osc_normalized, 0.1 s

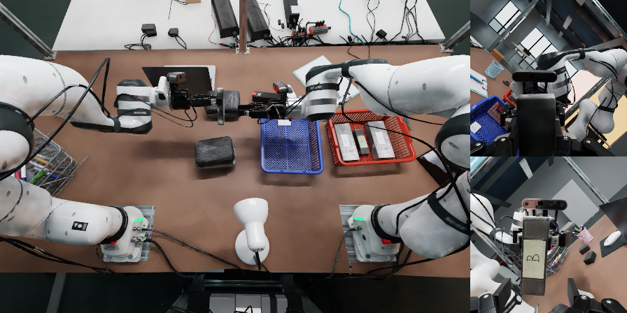R 406 30 262, -2 100 1, 73 2 -69, 70. L 425 102 301, -4 -100 0, -70 3 72, 42. Camera -11 34 933, 32 2 -95, 0 -100 -2

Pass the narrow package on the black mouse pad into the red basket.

[0.004, 0.001, -0.003, 0.000, 0.000, 0.000, -0.58, -0.001, -0.016, -0.005, 0.001, -0.001, -0.006, 0.95]
